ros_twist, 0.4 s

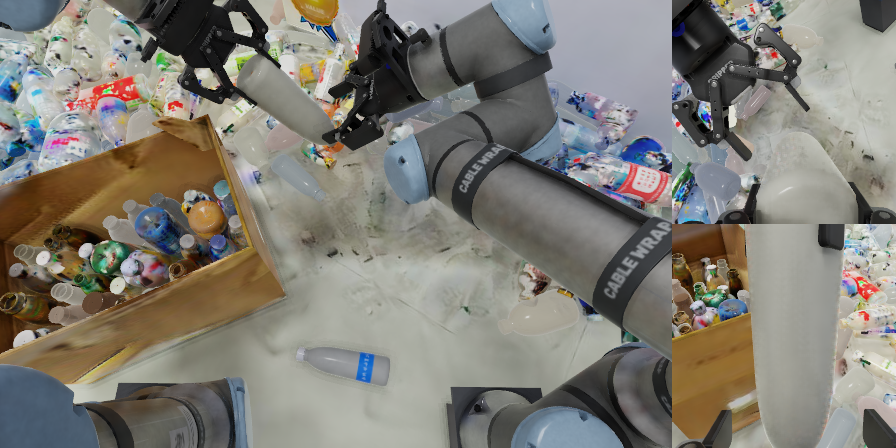R 485 2 449, 7 75 -65, 100 -10 0, 87. L 489 95 522, -6 -63 -77, -72 56 -41, 59. Camera 87 -17 961, 38 1 -93, 1 -100 0

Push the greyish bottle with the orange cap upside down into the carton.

right_twist: {linear: {x: -0.191, y: 0.011, z: -0.191}, angular: {x: -0.42, y: 0.06, z: -0.16}}
right_gripper: {position: 0.088}
left_twist: {linear: {x: -0.125, y: 0.281, z: 0.058}, angular: {x: 0.24, y: 0.15, z: 0.20}}
left_gripper: {position: 0.020}
